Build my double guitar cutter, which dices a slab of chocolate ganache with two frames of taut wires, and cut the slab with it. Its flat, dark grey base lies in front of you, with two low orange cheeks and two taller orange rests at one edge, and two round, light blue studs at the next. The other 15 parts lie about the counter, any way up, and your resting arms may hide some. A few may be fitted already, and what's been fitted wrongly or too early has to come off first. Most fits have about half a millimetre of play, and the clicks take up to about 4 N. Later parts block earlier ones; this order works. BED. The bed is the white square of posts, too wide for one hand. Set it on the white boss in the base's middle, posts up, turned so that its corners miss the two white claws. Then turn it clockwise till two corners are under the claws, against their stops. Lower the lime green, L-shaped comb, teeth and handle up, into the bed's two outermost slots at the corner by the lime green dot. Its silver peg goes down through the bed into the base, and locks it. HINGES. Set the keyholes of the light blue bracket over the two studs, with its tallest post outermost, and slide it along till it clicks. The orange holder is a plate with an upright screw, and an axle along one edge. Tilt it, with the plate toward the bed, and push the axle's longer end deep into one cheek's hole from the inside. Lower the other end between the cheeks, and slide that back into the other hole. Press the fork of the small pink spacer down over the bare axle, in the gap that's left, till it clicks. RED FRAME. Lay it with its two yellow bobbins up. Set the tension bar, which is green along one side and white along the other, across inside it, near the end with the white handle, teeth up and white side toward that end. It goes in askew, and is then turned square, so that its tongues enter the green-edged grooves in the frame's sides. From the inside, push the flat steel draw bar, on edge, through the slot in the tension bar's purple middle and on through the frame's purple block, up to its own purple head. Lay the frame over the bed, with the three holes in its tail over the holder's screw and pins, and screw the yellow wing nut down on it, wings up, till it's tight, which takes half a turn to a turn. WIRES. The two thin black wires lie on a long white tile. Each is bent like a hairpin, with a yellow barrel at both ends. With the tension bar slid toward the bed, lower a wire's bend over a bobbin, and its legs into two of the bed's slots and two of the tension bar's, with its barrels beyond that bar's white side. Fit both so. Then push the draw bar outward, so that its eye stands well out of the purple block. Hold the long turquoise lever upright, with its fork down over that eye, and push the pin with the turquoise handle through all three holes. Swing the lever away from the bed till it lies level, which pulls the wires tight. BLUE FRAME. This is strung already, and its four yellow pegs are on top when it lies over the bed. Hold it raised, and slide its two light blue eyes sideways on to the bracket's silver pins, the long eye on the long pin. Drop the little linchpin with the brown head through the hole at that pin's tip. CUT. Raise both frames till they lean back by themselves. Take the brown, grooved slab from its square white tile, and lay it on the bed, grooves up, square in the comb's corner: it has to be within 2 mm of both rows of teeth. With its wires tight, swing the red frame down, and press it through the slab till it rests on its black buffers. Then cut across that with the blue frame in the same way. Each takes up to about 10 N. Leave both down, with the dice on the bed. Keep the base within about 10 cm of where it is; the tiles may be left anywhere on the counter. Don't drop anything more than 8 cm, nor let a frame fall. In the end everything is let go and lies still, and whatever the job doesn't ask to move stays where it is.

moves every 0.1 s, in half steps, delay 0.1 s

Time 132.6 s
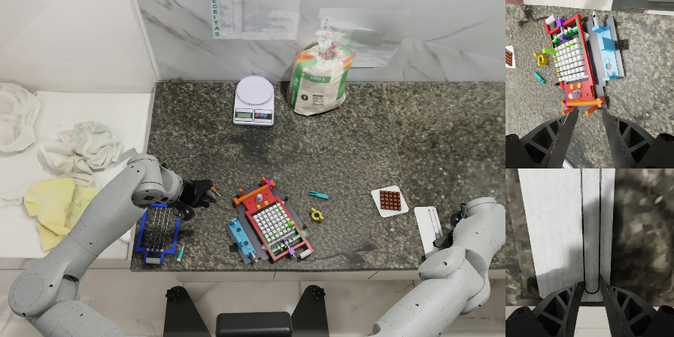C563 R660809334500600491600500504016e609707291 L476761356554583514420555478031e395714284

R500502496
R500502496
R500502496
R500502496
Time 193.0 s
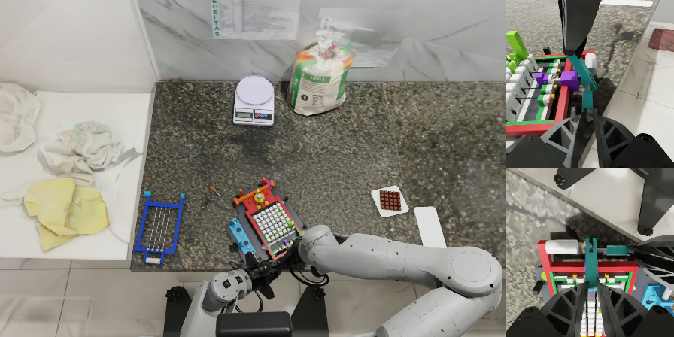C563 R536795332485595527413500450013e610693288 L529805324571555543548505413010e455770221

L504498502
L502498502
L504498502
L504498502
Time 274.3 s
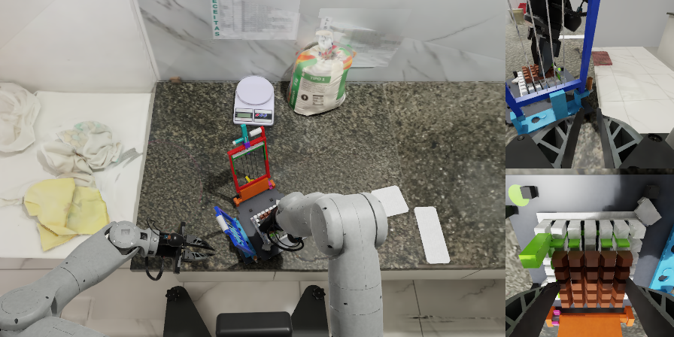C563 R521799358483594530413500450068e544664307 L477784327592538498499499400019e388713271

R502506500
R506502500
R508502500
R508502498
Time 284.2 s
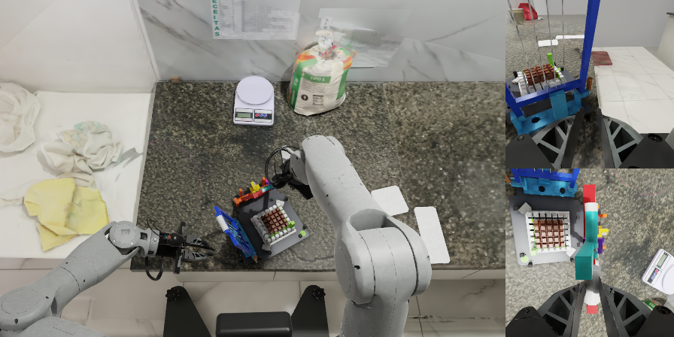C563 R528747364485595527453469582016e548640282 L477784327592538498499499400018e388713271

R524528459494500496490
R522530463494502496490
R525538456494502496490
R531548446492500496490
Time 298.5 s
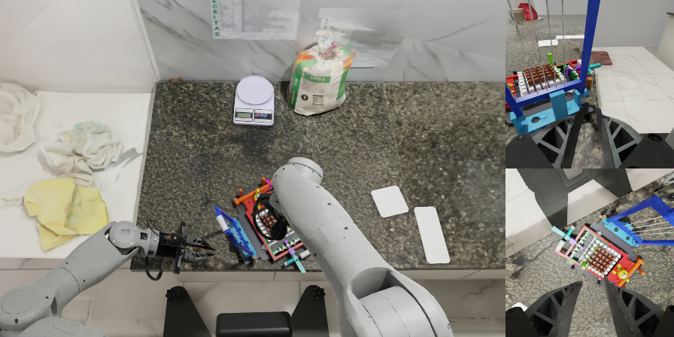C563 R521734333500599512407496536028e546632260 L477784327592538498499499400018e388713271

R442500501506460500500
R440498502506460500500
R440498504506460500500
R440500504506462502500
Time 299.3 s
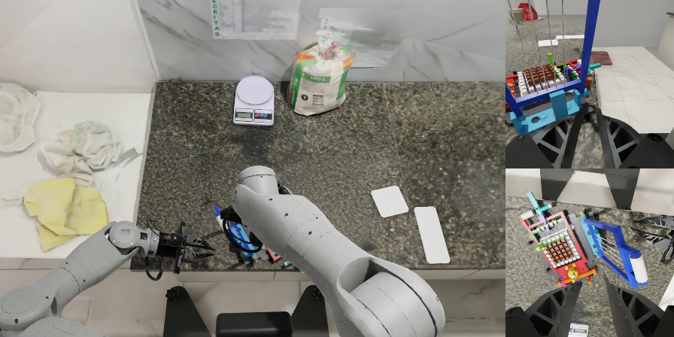C563 R499735334494598520402498480028e545633265 L477784327592538498499499400018e388713271

R452506499504470502500e514508533
R458506501502476502500
R474504500500486502500
R480502499502490502500
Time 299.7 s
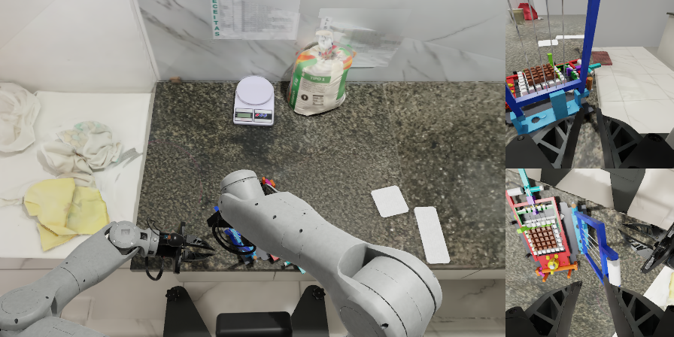C563 R492737334491597522407499464028e547635270 L477784327592538498499499400018e388713271

R480502501502488502500
R480504499502488502500
R482502499500490500500
R482502501500490500500
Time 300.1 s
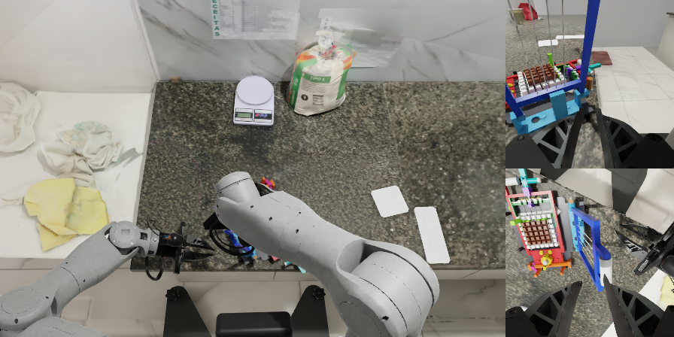C563 R489737334489597522410500457028e547635272 L477784327592538498499499400018e388713271

R482502501502490502500e507506518
R484504499502492502500
R486502499500492502500
R492502500
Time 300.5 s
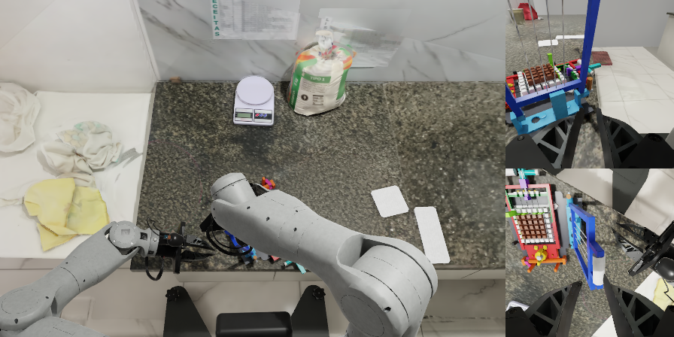C563 R487738335488597523413501451028e547636274 L477784327592538498499499400018e388713271

R494498500
R496498500
R496498500
R496498500
R496498500
R496498500
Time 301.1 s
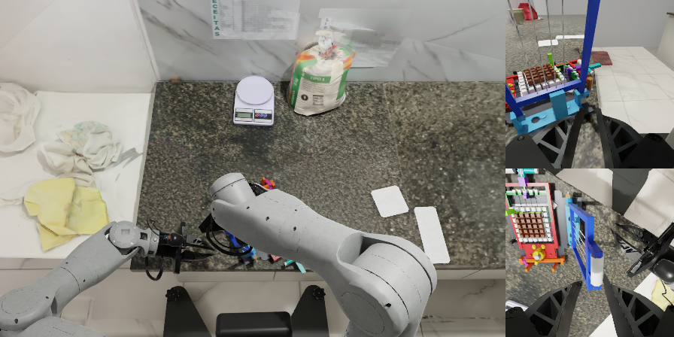C563 R486738335487597522413500450028e547637275 L477784327592538498499499400018e388713271

hold
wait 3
R492524502
R484550507
R488556507
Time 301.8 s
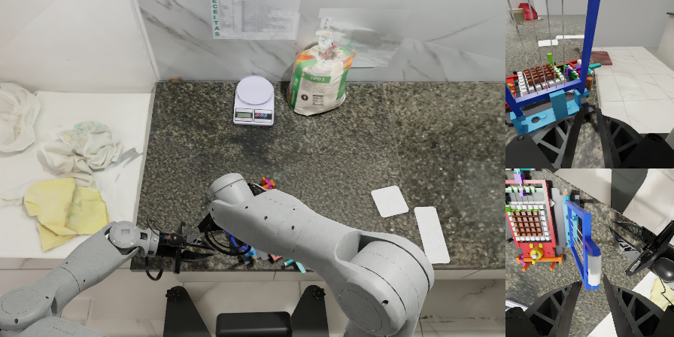C563 R484743335487596523413500450028e546638277 L477784327592538498499499400018e388713271

R496544508
R500524508500502498480
R502508504500502498480
R502500504500500500488
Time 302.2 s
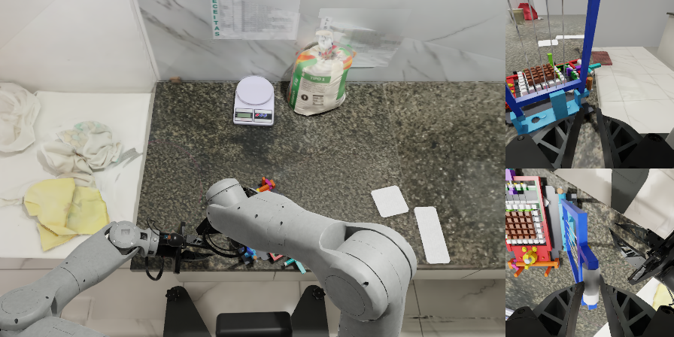C563 R483748336487597522413500450016e543640280 L477784327592538498499499400018e388713271

R502500502500500500493
R502500502500500500493
R502500502502502500493
hold
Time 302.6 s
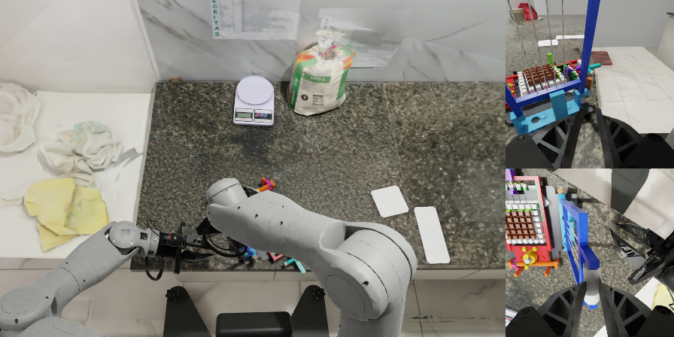C563 R483748336487597522413500451016e544640281 L477784327592538498499499400018e388713271

hold
R527496516
R552490531
R546492525
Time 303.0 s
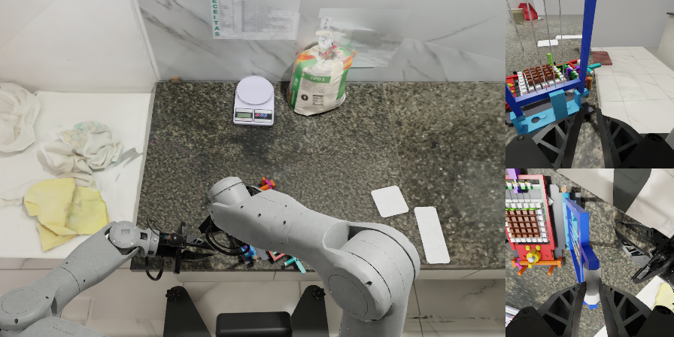C563 R488747339487596523413500450016e546640281 L477784327592538498499499400018e388713271

R545498521
R556502527
R566502534
R543504519
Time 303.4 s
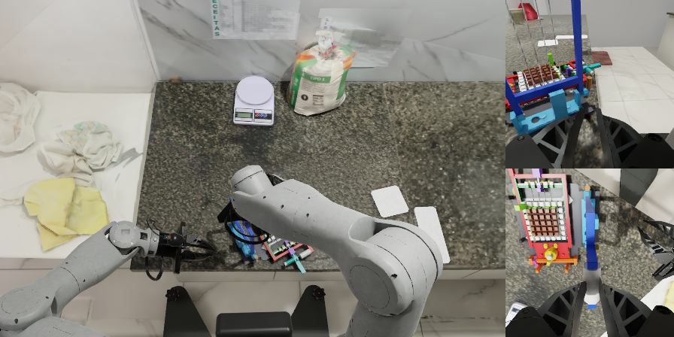C563 R499746346487596523413501450016e554640282 L477784327592538498499499400018e388713271

R541510520
R552514525
R564518532
R539514518
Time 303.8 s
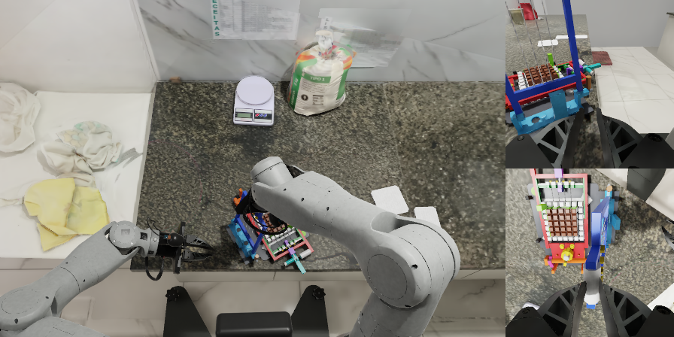C563 R509747351488596524413501450016e561642285 L477784327592538498499499400018e388713271

R537520518
R547526523
R558532529
R535522516
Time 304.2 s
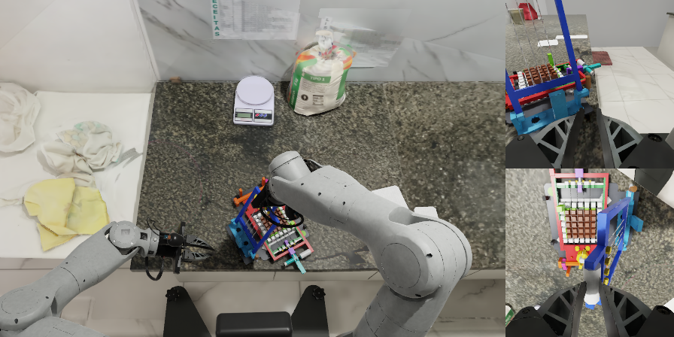C563 R519752357488596524413501450016e568646288 L477784327592538498499499400018e388713271

R535528516
R543538521
R552546525e517524523
R531530514e505514514
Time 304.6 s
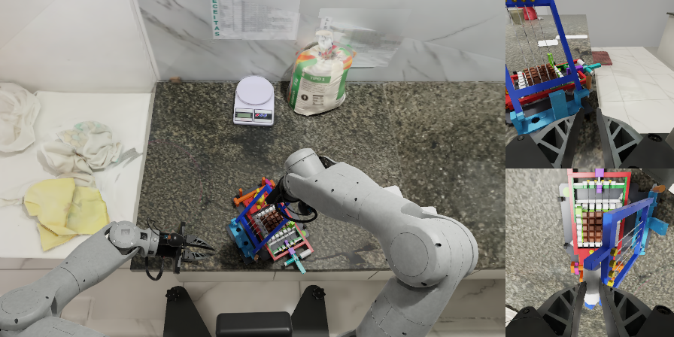C563 R528758362488596524413501450016e572650291 L477784327592538498499499400018e388713271

R529534512
R537546518
R543556521
R527538512
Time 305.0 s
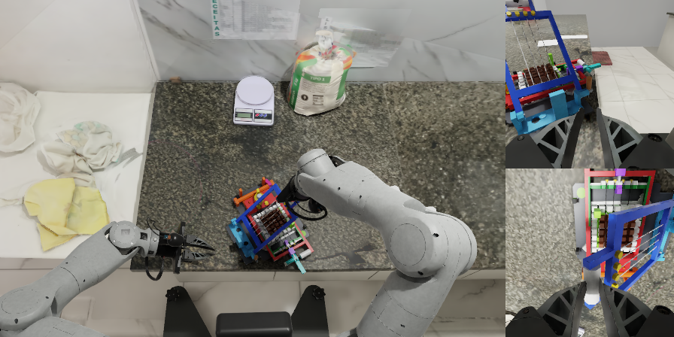C563 R536767366488596523413501451016e575655296 L477784327592538498499499400018e388713271

R525542511
R527552514
R535564516
R521544509
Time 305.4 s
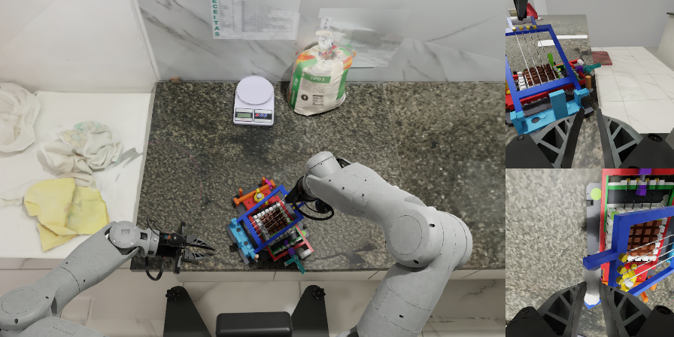C563 R542777369488597523413501451016e577661300 L477784327592538498499499400018e388713271

R518546507
R519558511
R518552507
R510536503
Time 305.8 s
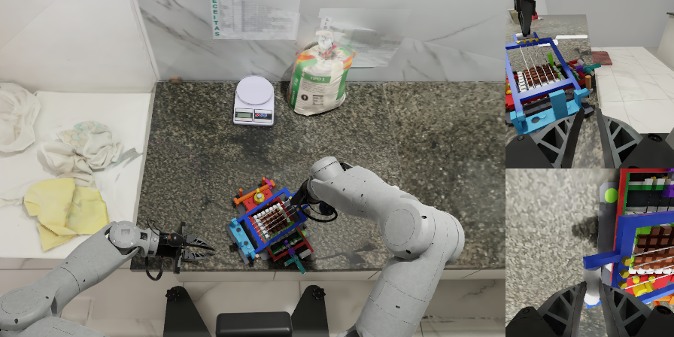C563 R545785371488597523413500451016e577666303 L477784327592538498499499400018e388713271

R506528504
R506524502
R504520502
R502518502
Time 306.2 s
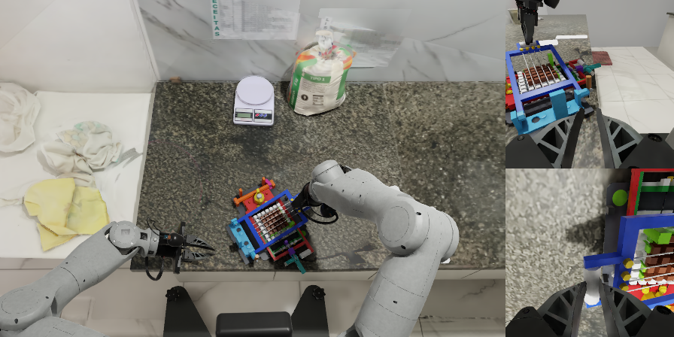C563 R546790371487597523413500451016e578670306 L477784327592538498499499400018e388713271

R502518502
R502518502
R502518502
R502516502
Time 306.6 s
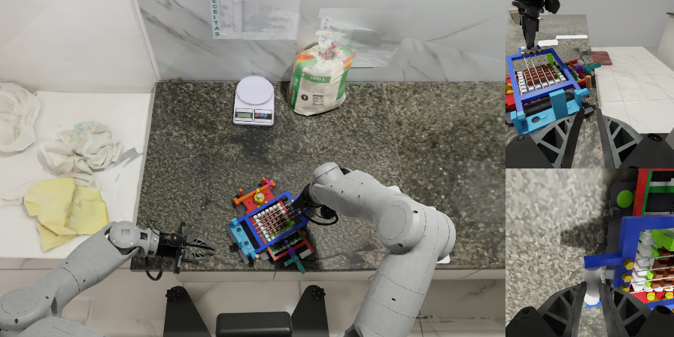C563 R547794372487597523413500451016e577672307 L477784327592538498499499400018e388713271

R502516502
R502518502
R502520500
R502518500
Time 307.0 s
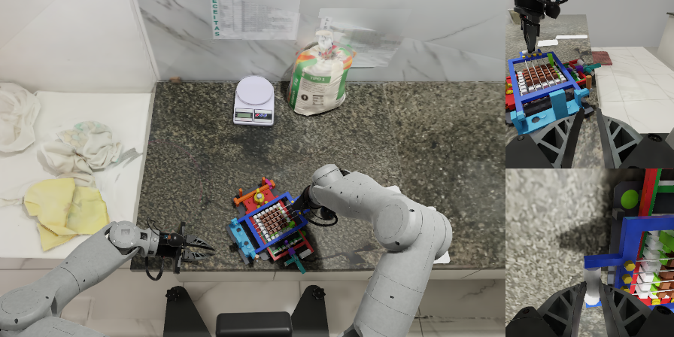C563 R547797372487597523413500451016e577674308 L477784327592538498499499400018e388713271

R502518500
R502520500
R502522500
R502520498
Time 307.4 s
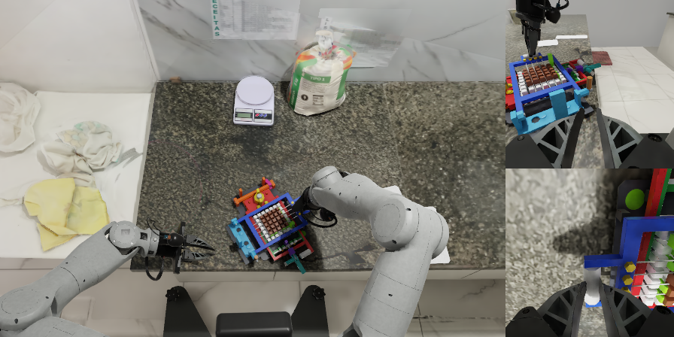C563 R547800372487596523413500451016e577676309 L477784327592538498499499400018e388713271

R502518498
R502518498
R502514498
R502512500
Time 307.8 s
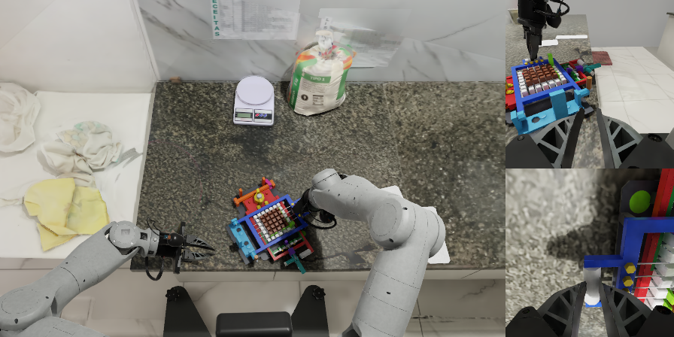C563 R548803372487597523413500451016e577678310 L477784327592538498499499400018e388713271

R502512500
R502510500
R502508500
R502508500
R502508500
R502508500
R502508500
R502508500
R502508500
R502508500
R502508500
R502508500
R502508500
R502508500
R502508500500500498514
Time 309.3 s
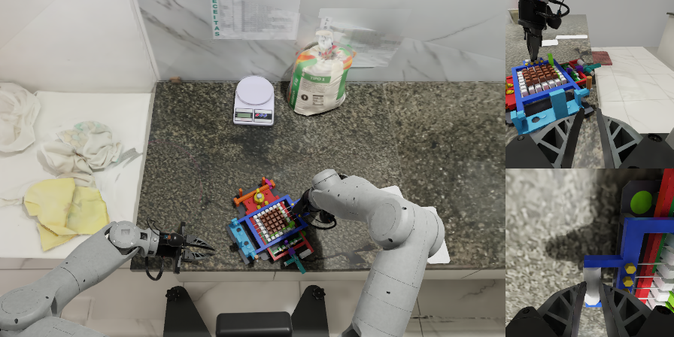C563 R548803372487597522413500451016e576679310 L477784327592538498499499400018e388713271

R502508500500500498514
R500504500500500500510
hold
hold
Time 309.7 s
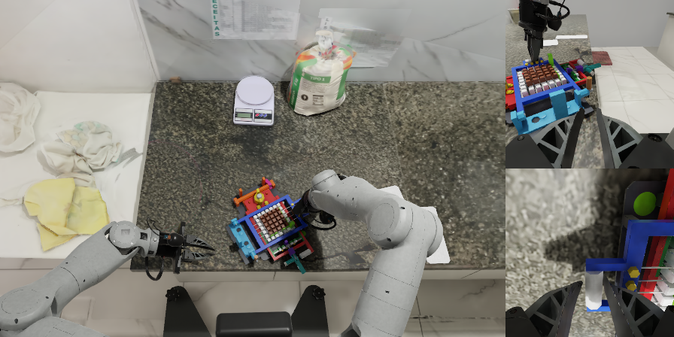C563 R548805372488597523413500451028e577679310 L477784327592538498499499400018e388713271

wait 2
R502474494
R505446488
R505420490
R504412494
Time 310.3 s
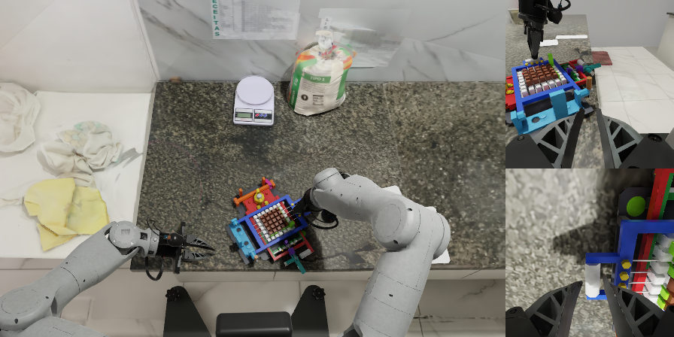C563 R549796370488597522413500451028e578673307 L477784327592538498499499400018e388713271

R500402500
R500400500
R500438500
R500480500
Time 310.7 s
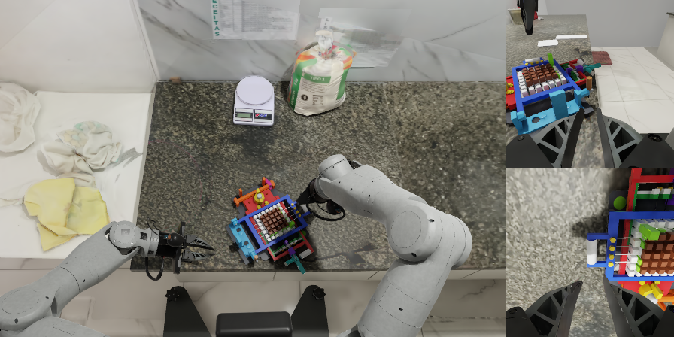C563 R549778371487596523413501451028e580664301 L477784327592538498499499400018e388713271

R500502494
hold
hold
hold
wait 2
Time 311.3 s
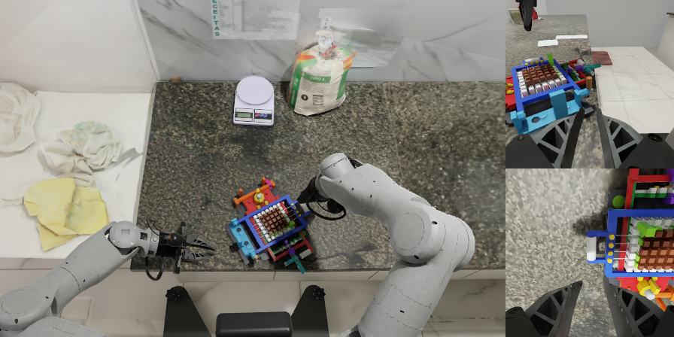C563 R549779370487597523413500451028e580663300 L477784327592538498499499400018e388713271

hold
hold
hold
hold
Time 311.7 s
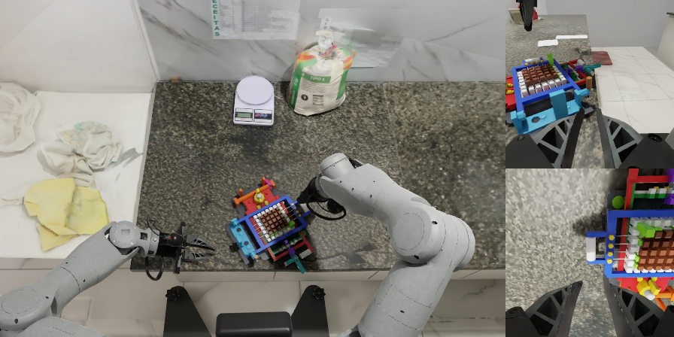C563 R549779370487597523413500451028e580663300 L477784327592538498499499400018e388713271

hold
hold
hold
hold
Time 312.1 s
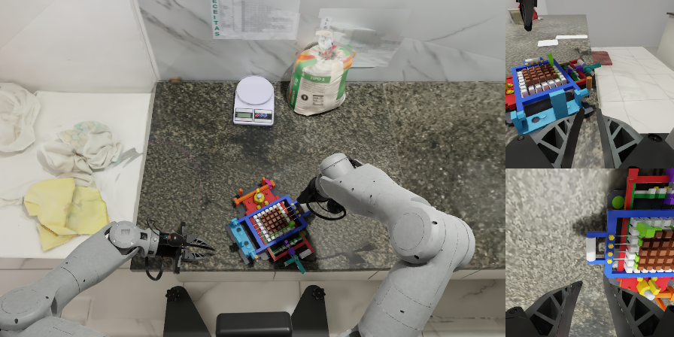C563 R549779370487597523413500451028e580663300 L477784327592538498499499400018e388713271

hold
hold
hold
hold
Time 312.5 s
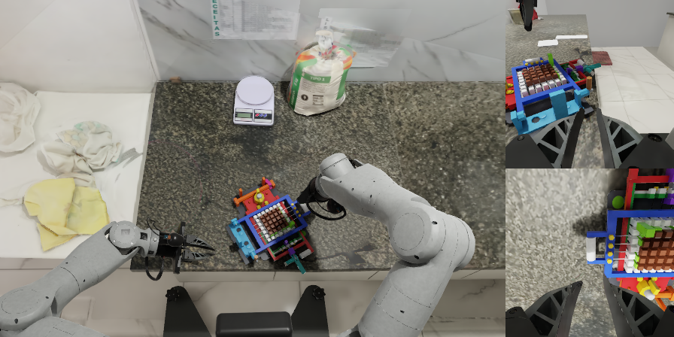C563 R549779370487597523413500451028e580663300 L477784327592538498499499400018e388713271

done
